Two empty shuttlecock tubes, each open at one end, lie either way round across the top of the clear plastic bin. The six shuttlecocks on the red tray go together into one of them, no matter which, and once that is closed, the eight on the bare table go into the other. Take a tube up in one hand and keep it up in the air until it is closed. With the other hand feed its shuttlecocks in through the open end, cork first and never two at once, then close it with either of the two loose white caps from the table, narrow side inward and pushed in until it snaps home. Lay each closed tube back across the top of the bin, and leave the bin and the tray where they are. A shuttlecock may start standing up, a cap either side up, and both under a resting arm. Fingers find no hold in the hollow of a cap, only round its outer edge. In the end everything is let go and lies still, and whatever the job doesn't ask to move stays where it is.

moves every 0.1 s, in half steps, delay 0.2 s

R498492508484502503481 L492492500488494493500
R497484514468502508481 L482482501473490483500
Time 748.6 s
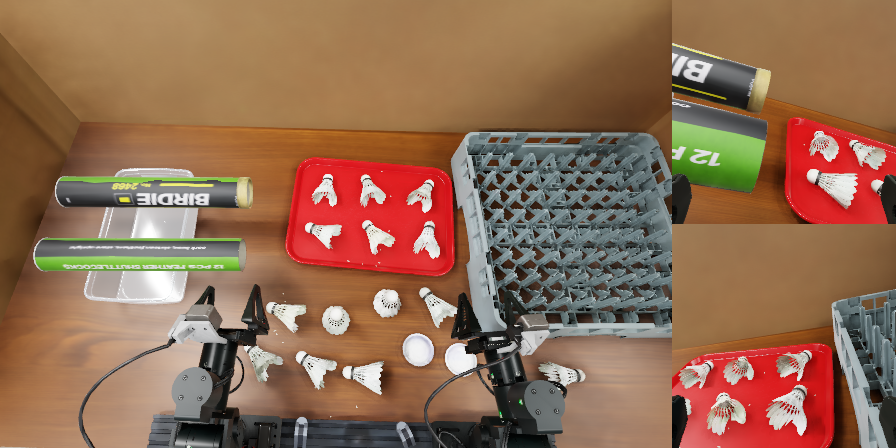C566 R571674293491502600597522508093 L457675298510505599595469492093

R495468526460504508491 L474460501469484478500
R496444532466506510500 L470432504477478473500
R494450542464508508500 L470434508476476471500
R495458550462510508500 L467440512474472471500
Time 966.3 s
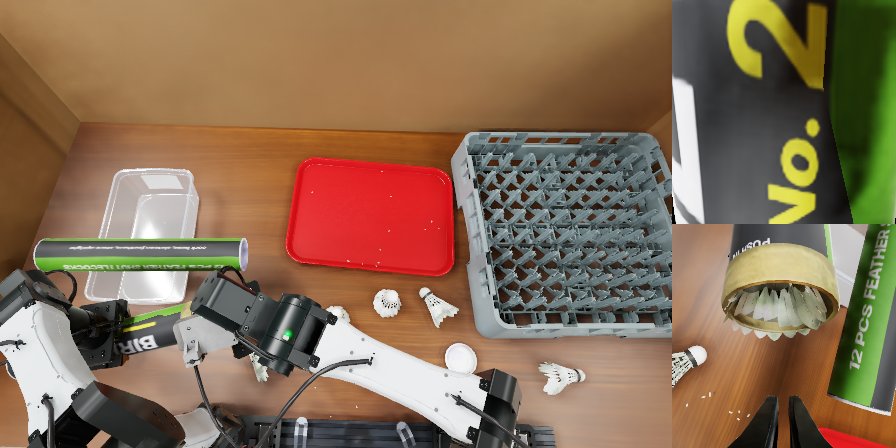C566 R458669282447581526473455585008 L403695276507600501485500599068

R498494494
R498494496
R500494498
R500494498
R500494498
R500494498
R500494498
R500494498
R500494498
R500496498
R500496498
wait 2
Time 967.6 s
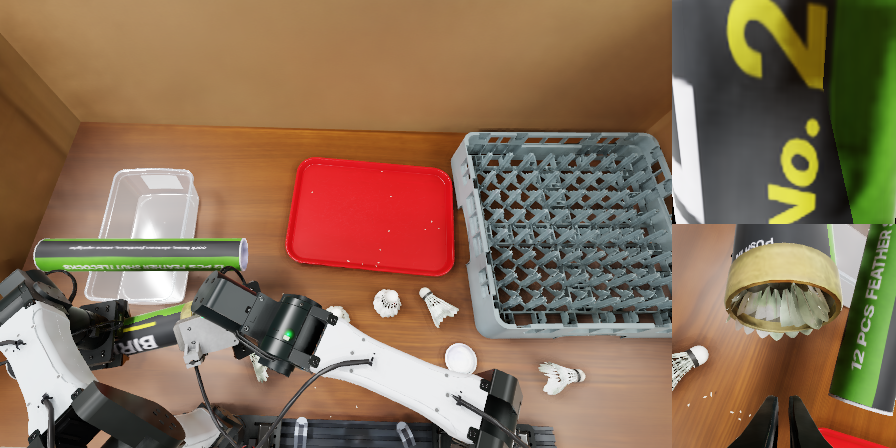C566 R458668282447581525473455585008 L404695276507600501485500599068

hold
hold
R502516492492512500540
R503528484482526501540
R507540478476538501540
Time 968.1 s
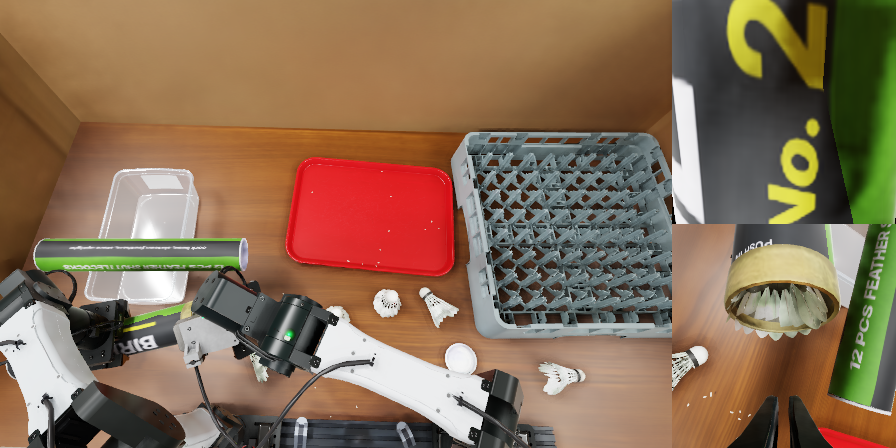C566 R458668282447581526473455585018 L403695276507600501485500599068

R509544478474546501527
R513544481474550501515
R513540483474554503500
R515536485476556505500
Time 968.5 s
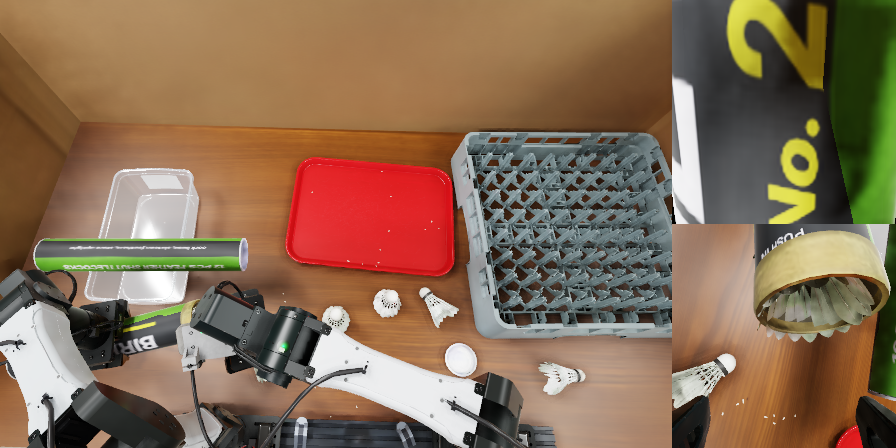C566 R459675276451584523488467594074 L404695276507600501485500599068

R515536485476556505500
R517536485478556503500
R519536485478556503500
R519538485480558505500
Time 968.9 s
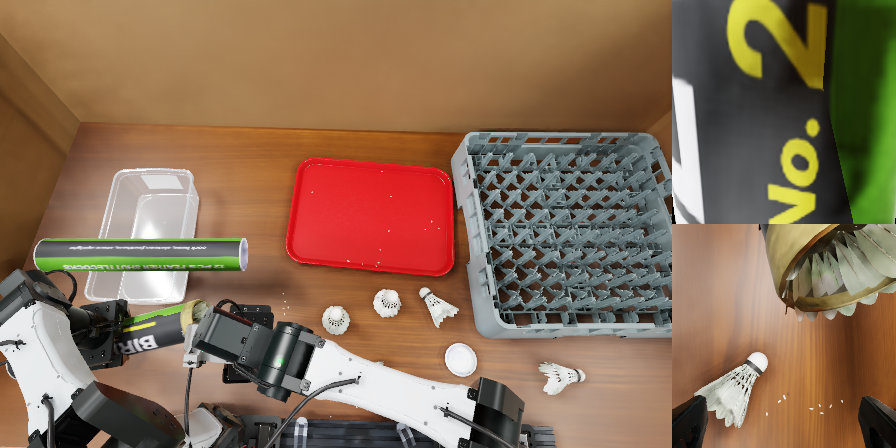C566 R461682272456587524511479597074 L404695276507600501485500599068

R519536485480558505500
R521536485482558505500
R521536485482558505500
R523536485484560505500
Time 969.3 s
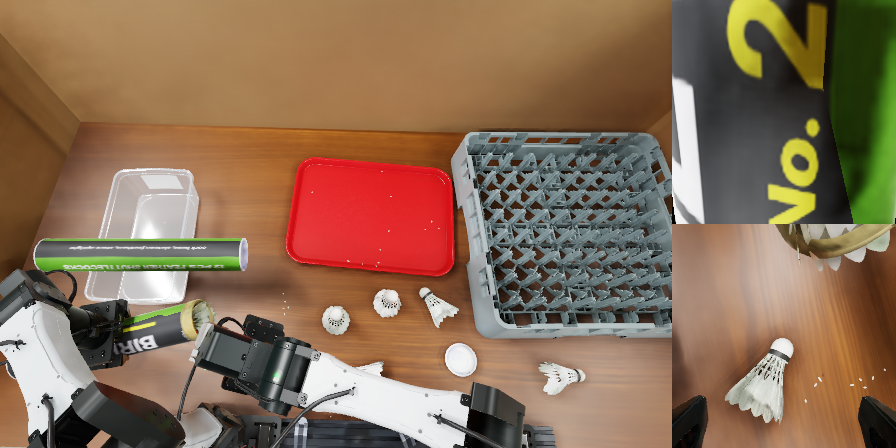C566 R463688268462589525535489593074 L404695276507600501485500599068

R525534487486560505500
R520538493490548505500
R512538501494534504500
R510536507498524502500
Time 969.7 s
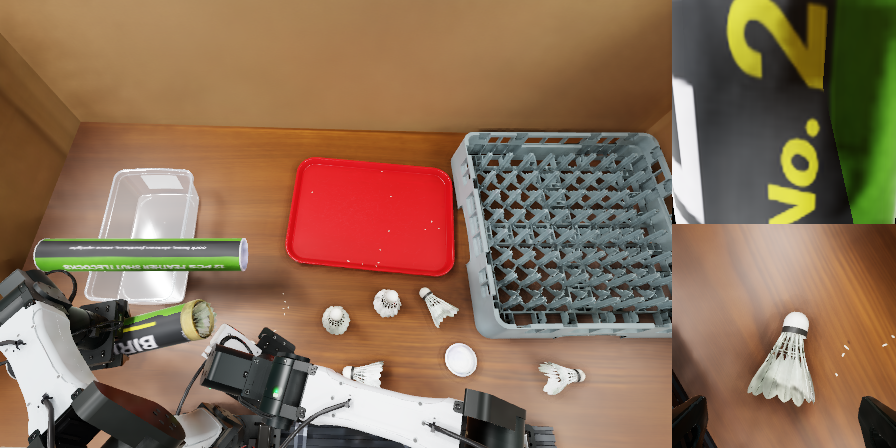C566 R466694264467591526557497582074 L404695276507600501485500599068

R510532505500516500500
R508530506502514498500
R508526506502510498500
R506526506502510498500
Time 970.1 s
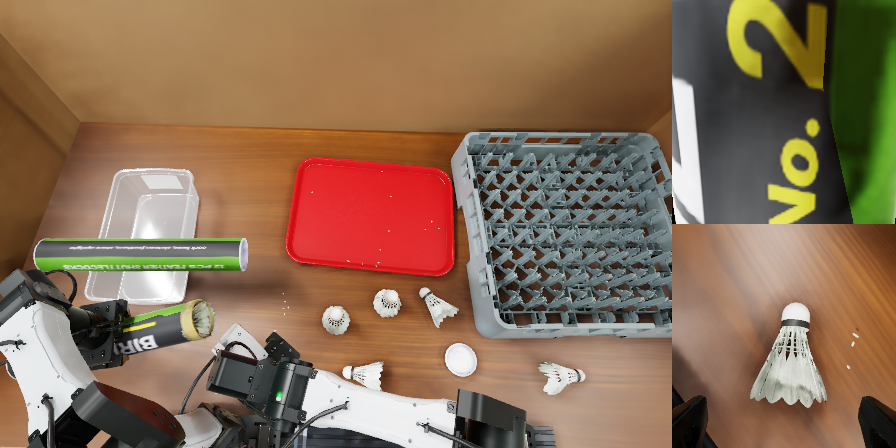C566 R466699263467590527564500577074 L404695276507600501485500599068

R508530506502508496500
R508530506502508496500
R508528506502508494500
R508524506502506494500
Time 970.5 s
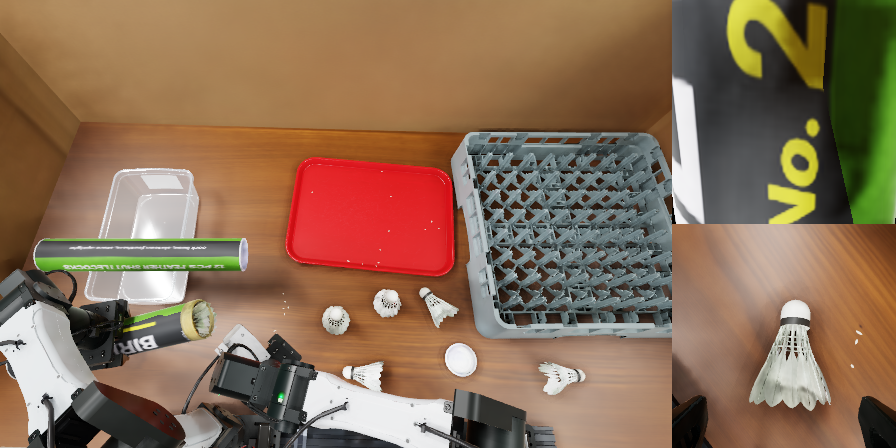C566 R466700263466590528565501576074 L404695276507600501485500599068

R506522506502506494500
R506522506502506494500
R506522506502506494500
R506522506502504494500
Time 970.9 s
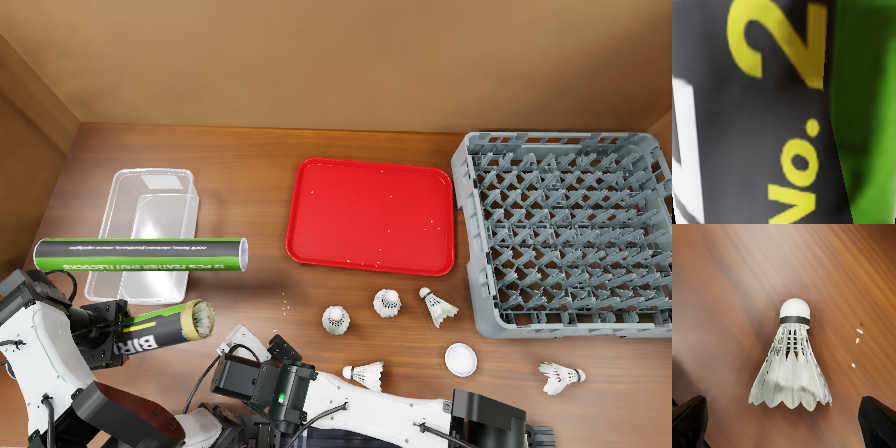C566 R467701263467590528566501575074 L404695276507600501485500599068

R506520504502504494500
R504520502502502494500
R504518502
R502514502
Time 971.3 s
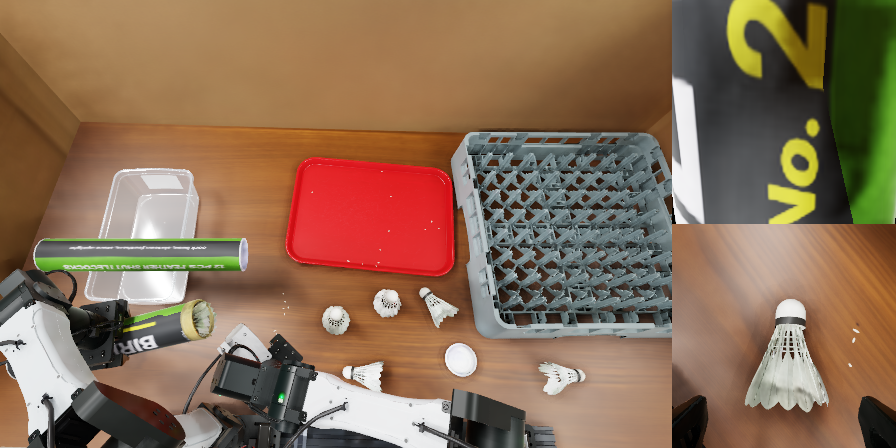C566 R467702264468590529567500574074 L404695276507600501485500599068

R502506500
hold
hold
hold
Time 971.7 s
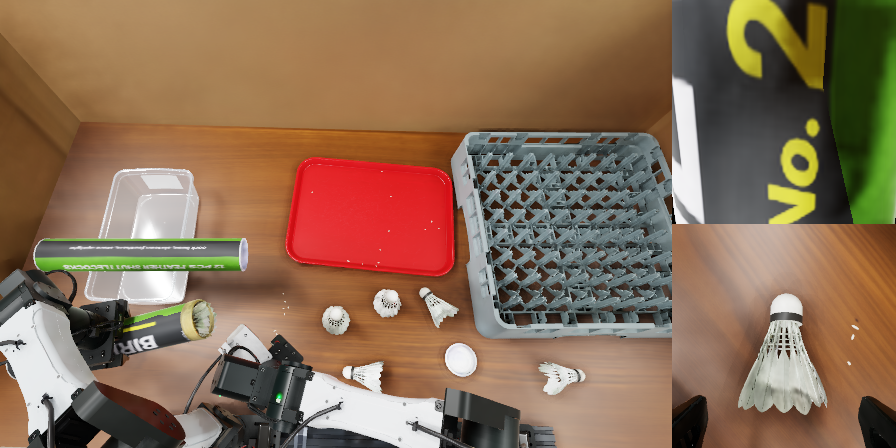C566 R467704264470591529567499574074 L404695276507600501485500599068

R498528500500504500492
R496550500500506500492
R502564498498508498500
R506546496498506496500
R502532498500506498500
R496524500
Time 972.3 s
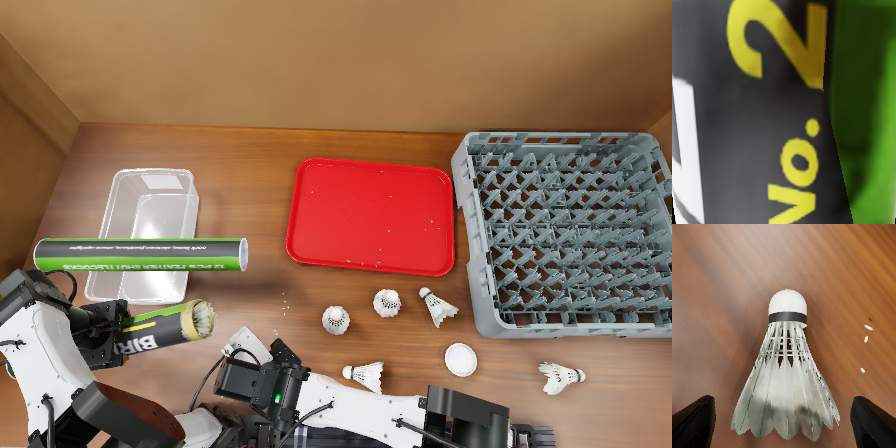C566 R467711264470591530569499572066 L404695276507600501485500599068

R498530500500506500500
R504530498
R502524498
R500518498
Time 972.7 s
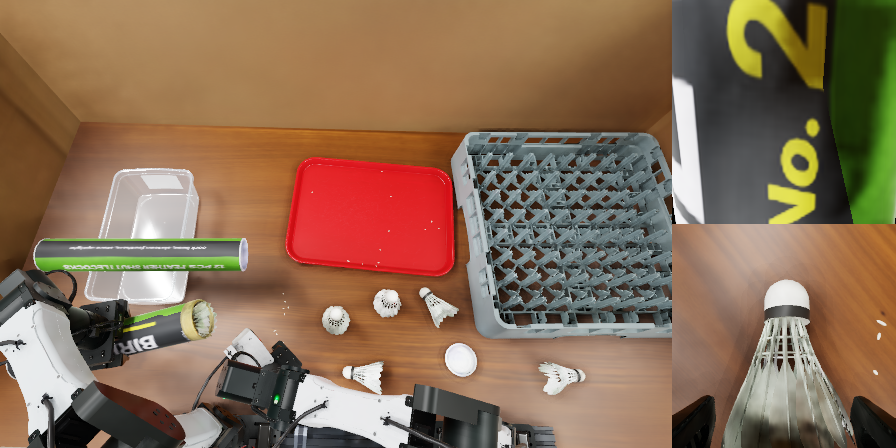C566 R467717264471591531571499570066 L404695276507600501485500599068

R498518500500504500500
R500520500
R500520500
R502512498
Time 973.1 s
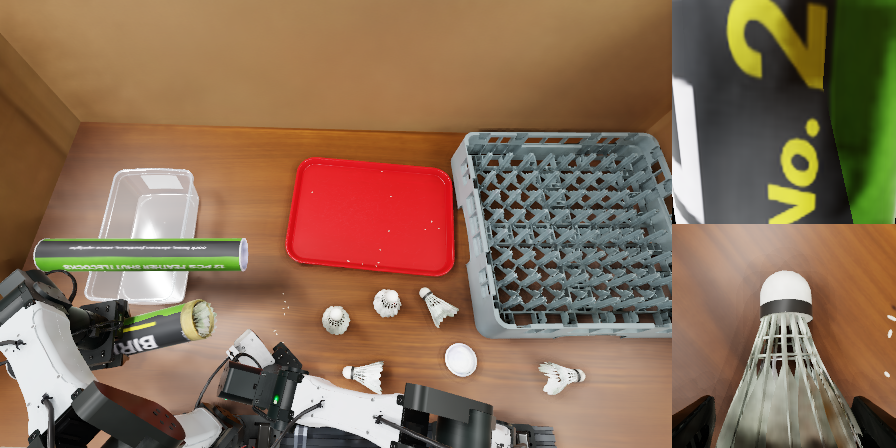C566 R466719264471591531572499569066 L404695276507600501485500599068

R502506498
hold
hold
hold
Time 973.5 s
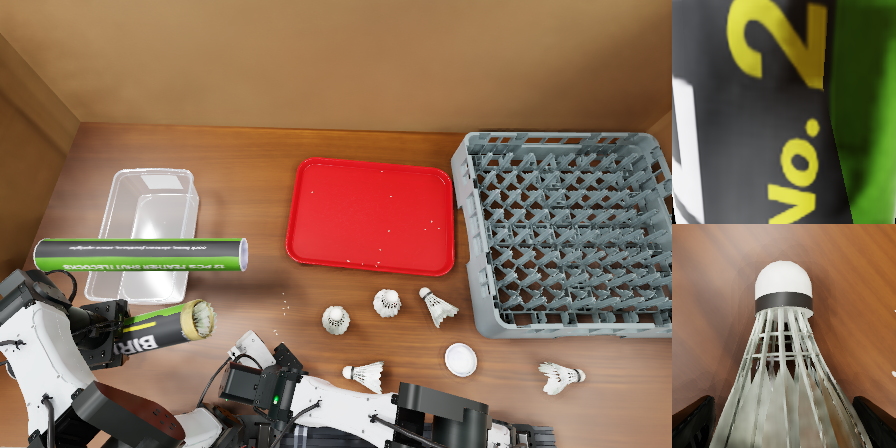C566 R467721264472591531573499569066 L404695276507600501485500599068

R498500500500500500471
R498500500500500500471
R498498500500500500487
hold
hold
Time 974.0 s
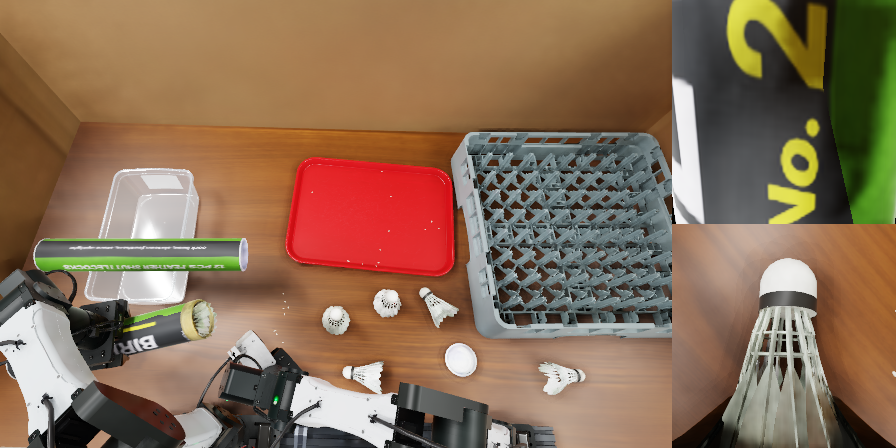C566 R467721264472591531573499569042 L404695276507600501485500599068

hold
R486452503502500508506
R474408505503502514500
R486376505502502508500
R492346504502500506500
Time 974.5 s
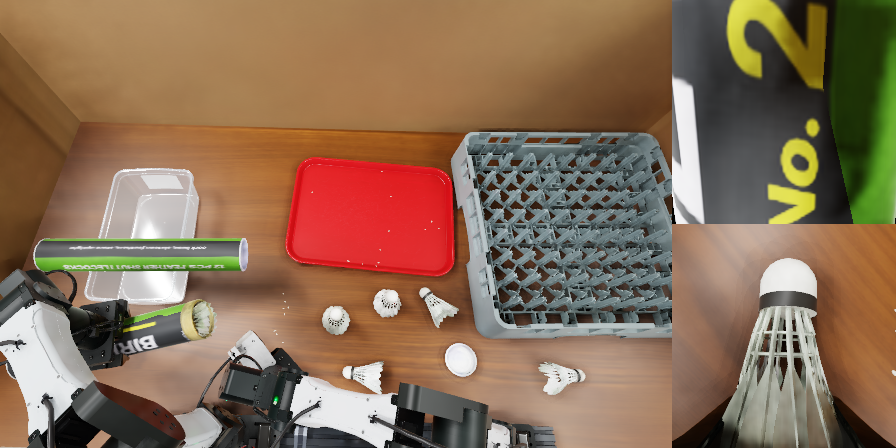C566 R467721263474591531573498569042 L404695276507600501485500599068

R482364505503500514500
R472400507505500520500
R482440505503500514500
R490458503503500510500
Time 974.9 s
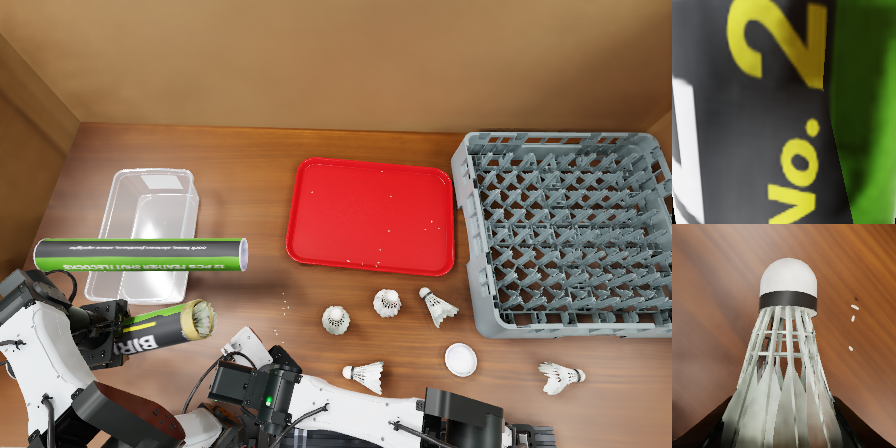C566 R468708263477592531573496568042 L404695276507600501485500599068

R488456503503500510500
R486456503503500510500
R486458503503500512500
R488464503503500510500
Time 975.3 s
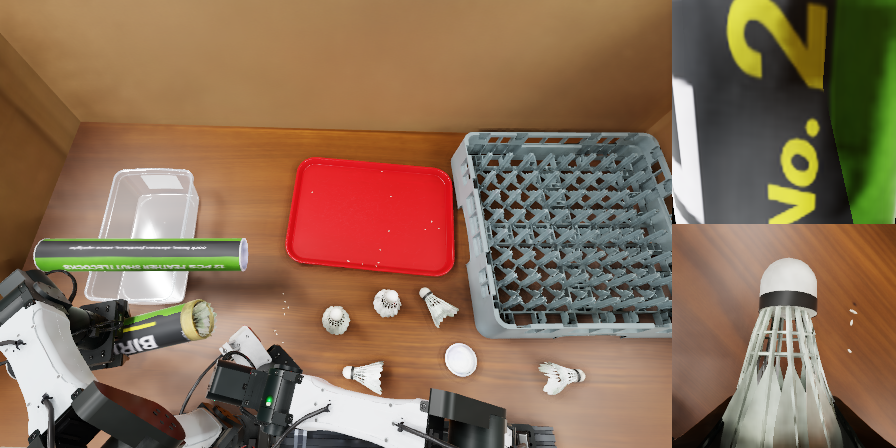C566 R468706263476592531573496568042 L404695276507600501485500599068

R494480502
R496494502
hold
hold
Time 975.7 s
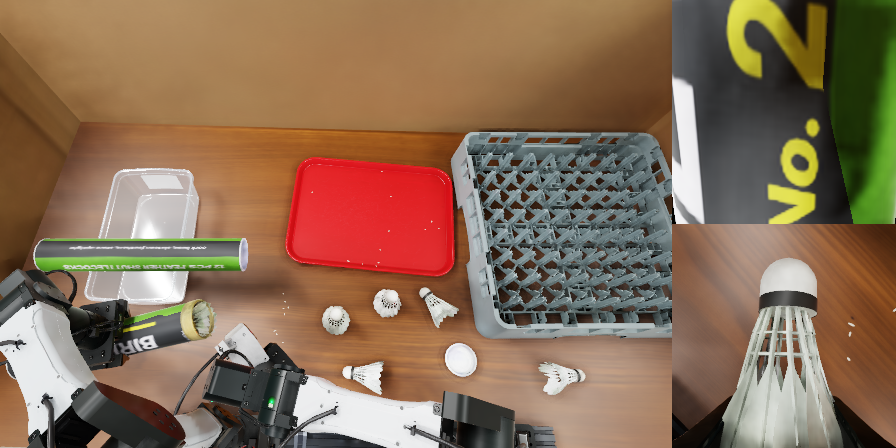C566 R466701264472591532573499568042 L404695276507600501485500599068

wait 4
R519488511506486496500
R539474522509472489500
R556462531515460485500
R572464536517454481500
R574474538517450477500
